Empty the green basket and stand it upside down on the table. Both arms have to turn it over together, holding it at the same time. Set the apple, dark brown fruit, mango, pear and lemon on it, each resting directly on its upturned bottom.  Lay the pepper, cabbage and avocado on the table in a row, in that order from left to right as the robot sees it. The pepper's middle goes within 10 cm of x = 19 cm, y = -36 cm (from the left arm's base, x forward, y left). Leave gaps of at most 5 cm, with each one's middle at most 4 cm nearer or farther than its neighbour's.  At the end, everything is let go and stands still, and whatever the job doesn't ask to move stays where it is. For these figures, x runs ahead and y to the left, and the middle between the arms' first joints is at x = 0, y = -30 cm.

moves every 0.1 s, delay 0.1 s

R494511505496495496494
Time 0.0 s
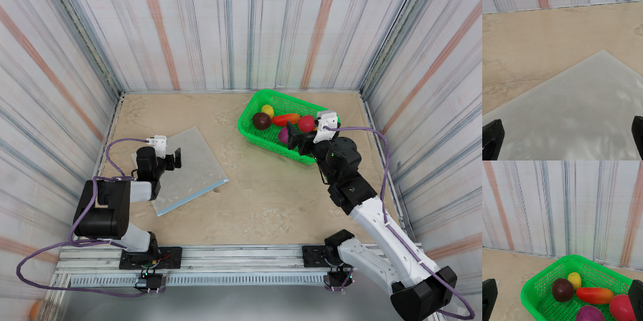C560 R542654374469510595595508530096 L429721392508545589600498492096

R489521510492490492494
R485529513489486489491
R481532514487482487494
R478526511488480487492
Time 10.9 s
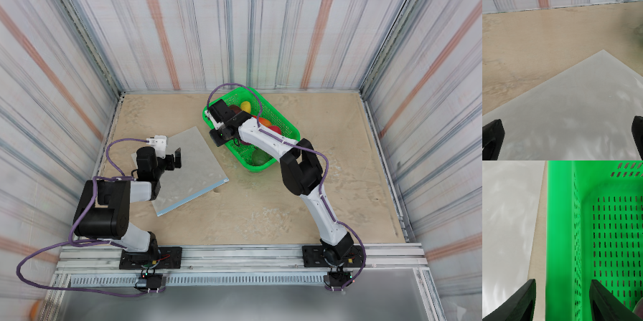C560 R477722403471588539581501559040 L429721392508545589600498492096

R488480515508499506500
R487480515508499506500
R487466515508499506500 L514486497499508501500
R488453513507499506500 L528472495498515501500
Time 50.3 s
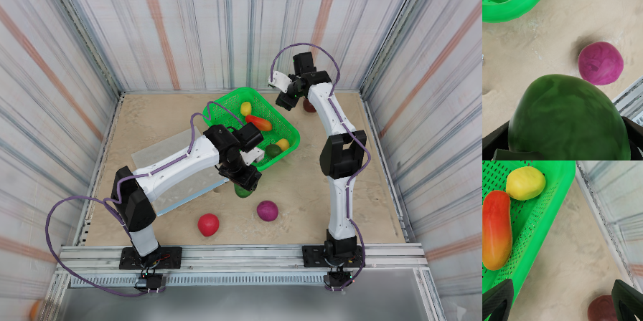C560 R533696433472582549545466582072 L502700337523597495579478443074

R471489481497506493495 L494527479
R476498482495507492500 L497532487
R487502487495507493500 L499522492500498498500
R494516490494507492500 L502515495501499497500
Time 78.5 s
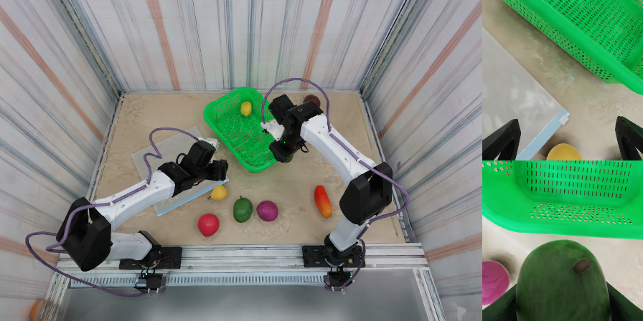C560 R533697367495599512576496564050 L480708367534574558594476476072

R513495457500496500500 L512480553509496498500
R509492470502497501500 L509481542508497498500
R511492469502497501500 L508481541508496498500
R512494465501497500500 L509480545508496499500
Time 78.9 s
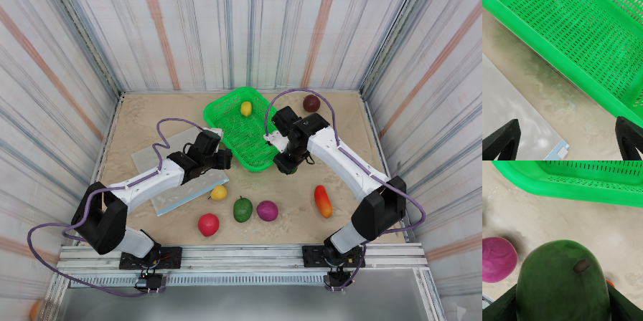C560 R536697356495599511574497567050 L484707377532573561595476478072

R515497456500496499500 L511481554509495499500
R511494467 L506482543508496499500
R514498467500498500500 L505483541508496499500
R515504464499499499500 L506482545508496499500
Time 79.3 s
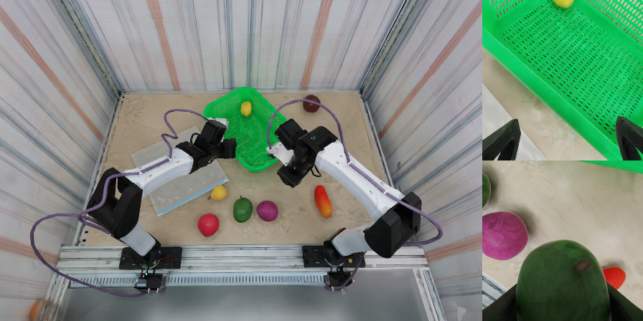C560 R538697346494599510570497572050 L487707388530571564595477480072

R517508456498498498500 L510482554508496499500
R514516464500498499500 L509484557508495500500
R512526474 L508485555508495500500
R510535483500501500500 L508485554508495500500
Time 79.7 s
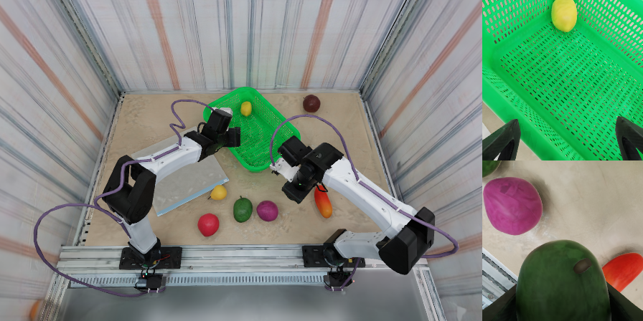C560 R542704332497600506565498576050 L492706402528568568596478483072

R503537495502501502500 L507486553508495500500
R498537503505501504500 L506486554508494500500
R494537507506501505500 L505487554507494501500
R493523509507501505500 L501489540505495501500
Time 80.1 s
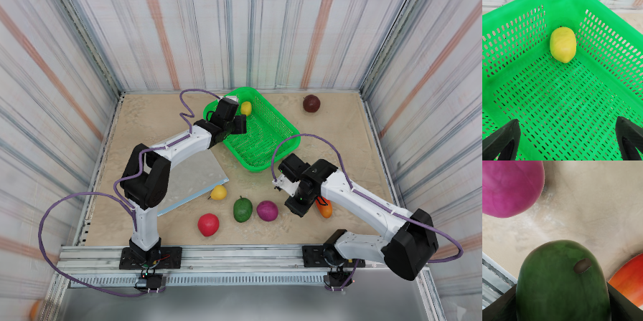C560 R545717329500600502565498576050 L496705415526565572596478485072

R491508511507501505500 L499492538504495502500
R492498511506501505500 L498495539503495503500
R495497508505502503500 L500496544503495503500
R498497505503502502500 L496500534502496503500
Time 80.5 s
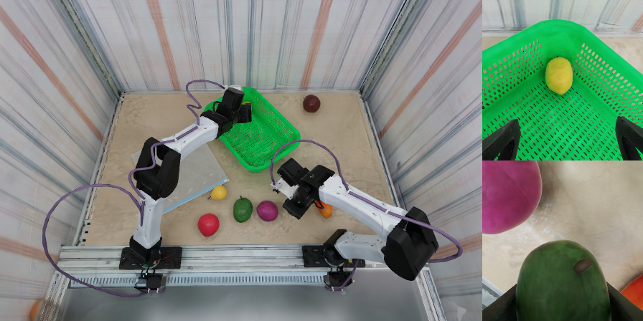C560 R543721330497600506565498576050 L501702429524560577597477488072

R499497504503502502500 L493502528500496504500
R499497503502502501500 L493501525500496504500
R500498502 L495498526501496503500
R501498501 L493500523500496503500
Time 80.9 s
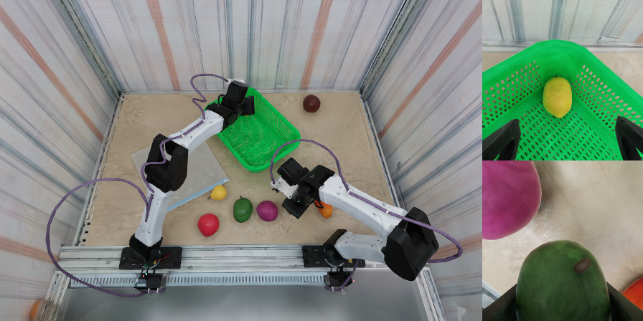C560 R543721331496600507565498576050 L503702436522558578597478489072

R501498501 L491502519500497503500
L490503517500497503500
L489503516499497503500
L491502516500497503500
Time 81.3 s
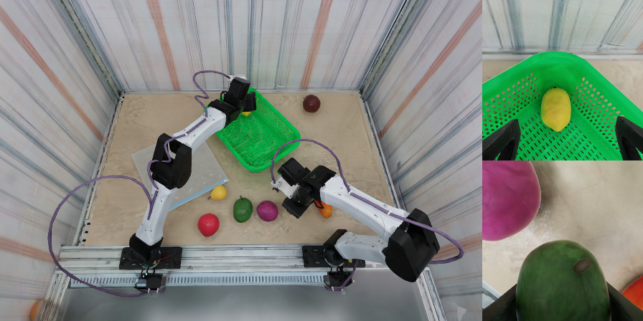C560 R543721331495600507566498575050 L503702439521558579597478490072

L491501516500497503500
L490502514500497503500
L490502512499497503500
L489503509499498503500
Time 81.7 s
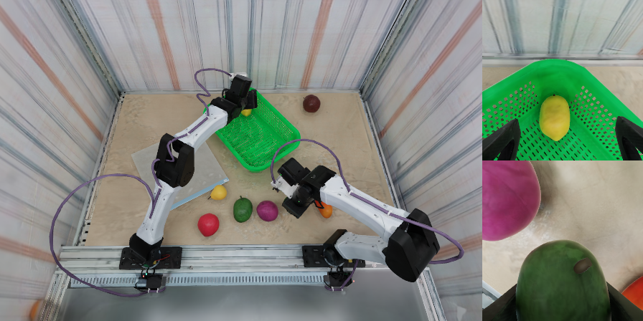C560 R543721331495600507566498575050 L504702442520557579597478491072

L488503508499498503500
L488503507499498503500
L488503507499498503500
L488502507499498503500
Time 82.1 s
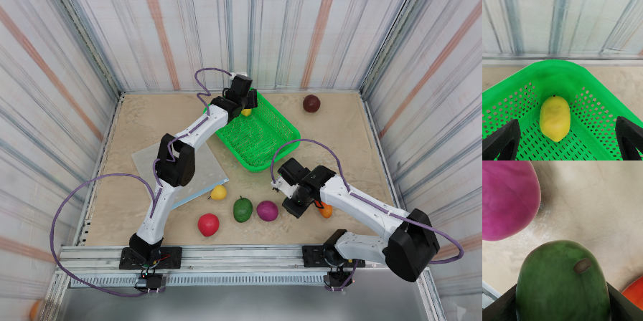C560 R543721331495600507566498575050 L504702442520558579597479491072

L490502507
L493502504
L498501501
hold
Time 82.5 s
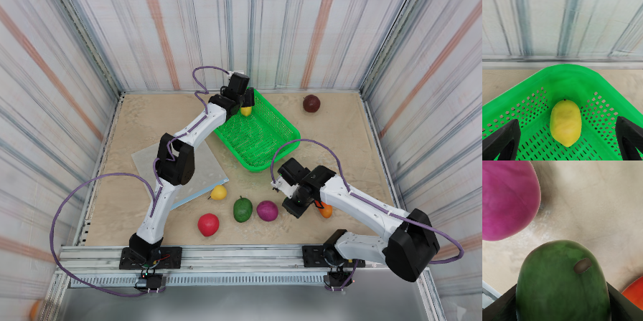C560 R543721331495600507566498575050 L501703444517559579598481493072

L502500499
L503499500
L502499500
L502499500
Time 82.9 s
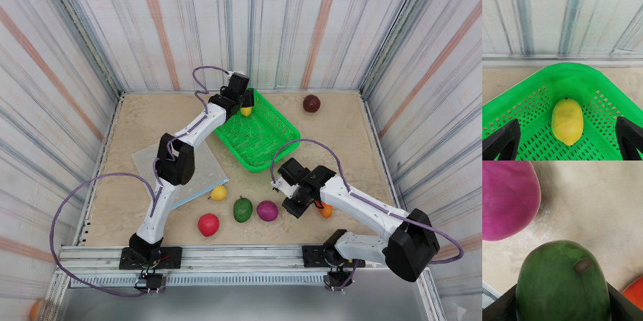C560 R543721331495600507566498575050 L501703444517559579598481493072

L502500499
L502500499
R500507501 L503514503501500499500
R500515501 L504529506
R500519500 L505537508502500498500
R501524499 L505549509
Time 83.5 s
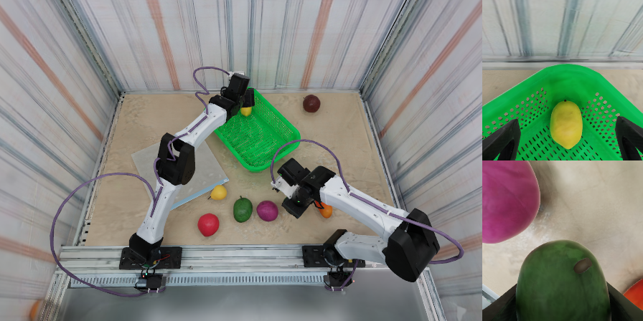C560 R543722331495600508566498575050 L501705445517558579598481493072

R499525501 L506550511502500498500
R499523501 L507539511504500498500
R499518502 L509536513504500498500
R499513502 L510535515504500498500
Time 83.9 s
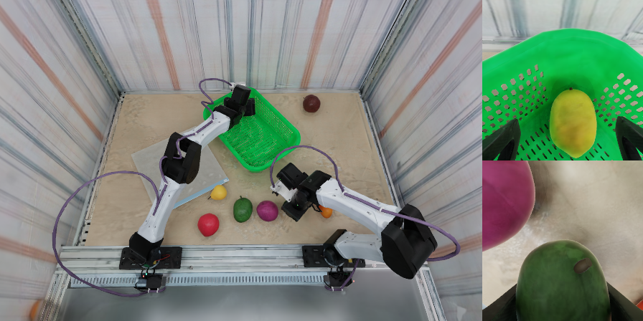C560 R543729330495600507566498575050 L503722448516559579598481494072

R499510501 L508527514504500498500
R500511500 L507515513504500497500
R501512499 L507501512505500497500
R502512498 L508489512506500496500
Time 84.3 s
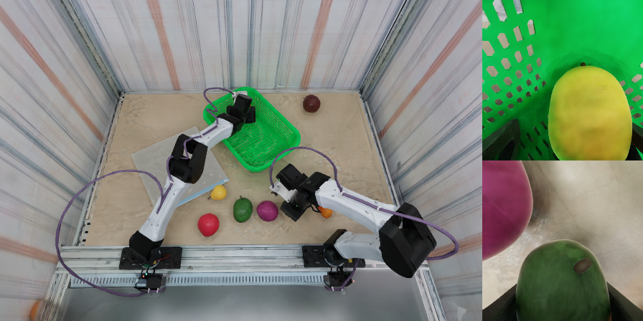C560 R542730331494600508566498575050 L504734450516561578598482494072

R502510498 L507492508505500497500
R502509498 L505496505503500497500
R502508498 L505497504503500498500
R502508498499500499522 L505496504503500498495
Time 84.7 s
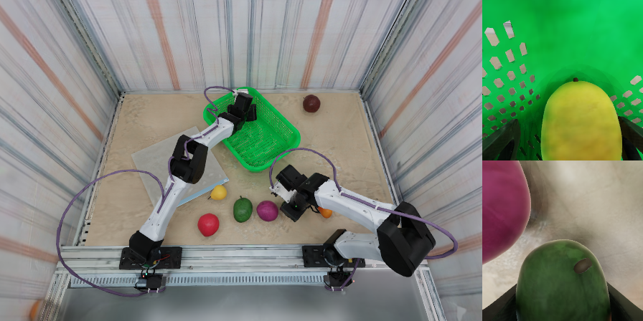C560 R542731331494599508566498575050 L505733451516559579598482494072

R502507498499500499522 L504495504503500498495
R502507498499500499513 L503494504503499498492
R502506498 L503495504503499498492
R502503499 L502496503503499498492
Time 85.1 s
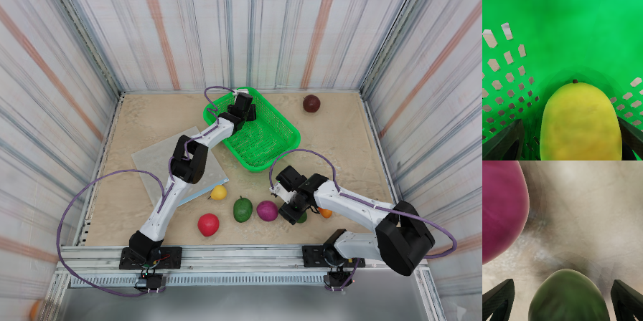C560 R543733331495600508566498575071 L505733452516559579598481494062

L503497503502500498492
L502497502502500498492
L502499501501500498492
L501500500500500499492
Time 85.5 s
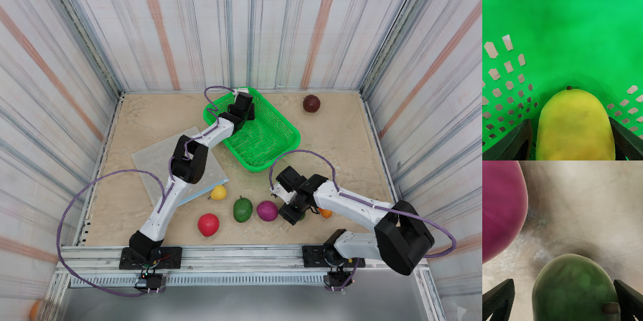C560 R543733331495600508566498575071 L505732453517557581598481494053

L501501499500500499492
L501502499499500500492
L500502499499500500492
L500502498499500500492
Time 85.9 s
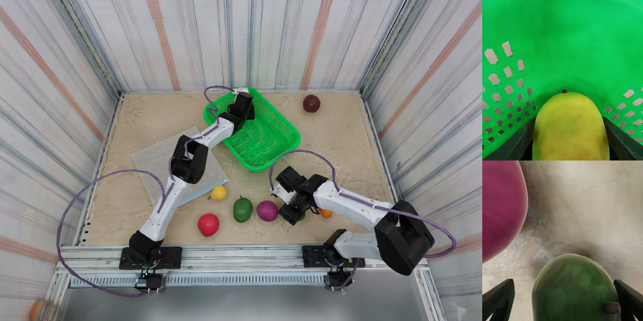C560 R543733331495600508566498575071 L505731453517556581598480493046

L500502499499500500492
L500502499499500500495
L500502499499500500506
R501478498 L495482491
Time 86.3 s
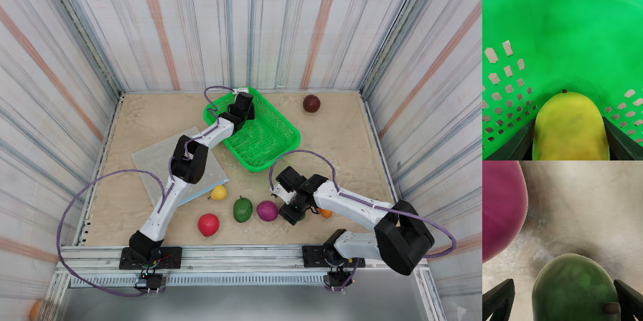C560 R543733331495600508566498575071 L505731453517556581598480494045

R502456497 L490462484
R501435498 L488441480
R502425498 L488421481
R507449492498500498500 L492426488
